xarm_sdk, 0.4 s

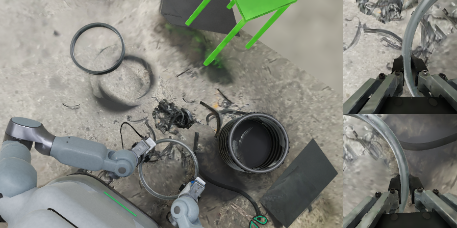R 256 -203 93, 26 0 -97, 0 -100 -1, 13. L 283 46 93, 33 -7 -94, -21 -98 0, 12. Camera 292 -72 1563, 12 8 -99, 57 -82 0
right.set_servo_cartesian([256.2, -203.4, 92.9, -179.7, -14.9, -0.3])
right.set_gripper_position(112)
left.set_servo_cartesian([283.0, 45.7, 93.1, -180.0, -19.6, -12.3])
left.set_gripper_position(99)

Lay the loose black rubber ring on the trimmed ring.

right.set_servo_cartesian([258.8, -204.6, 95.7, -179.8, -15.2, -0.4])
right.set_gripper_position(0)
left.set_servo_cartesian([285.9, 43.6, 97.1, -180.1, -20.3, -12.1])
left.set_gripper_position(0)
